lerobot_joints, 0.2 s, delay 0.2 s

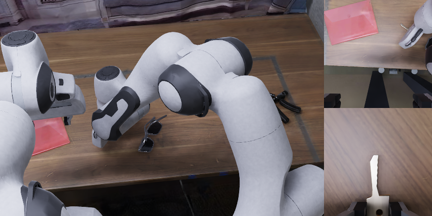R joints 28 40 7 -113 -8 153 32, 482 106 12, -1 2 -100, 81 -58 -2, 23. L joints 1 -38 1 -160 0 120 45, 323 259 297, -2 -1 -100, 4 -100 1, 78. Camera -350 52 1148, 63 -8 -78, -13 -99 0
{"right_j1.pos": 28.3, "right_j2.pos": 40.2, "right_j3.pos": 7.4, "right_j4.pos": -113.4, "right_j5.pos": -7.8, "right_j6.pos": 153.1, "right_j7.pos": 31.5, "right_grip.pos": 29, "left_j1.pos": 0.9, "left_j2.pos": -38.1, "left_j3.pos": 1.1, "left_j4.pos": -159.6, "left_j5.pos": 0.0, "left_j6.pos": 120.3, "left_j7.pos": 44.7, "left_grip.pos": 100}

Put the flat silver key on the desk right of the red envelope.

{"right_j1.pos": 29.4, "right_j2.pos": 40.3, "right_j3.pos": 6.4, "right_j4.pos": -112.9, "right_j5.pos": -9.4, "right_j6.pos": 152.7, "right_j7.pos": 33.6, "right_grip.pos": 26, "left_j1.pos": 0.9, "left_j2.pos": -38.1, "left_j3.pos": 1.1, "left_j4.pos": -159.6, "left_j5.pos": 0.0, "left_j6.pos": 120.3, "left_j7.pos": 44.7, "left_grip.pos": 100}
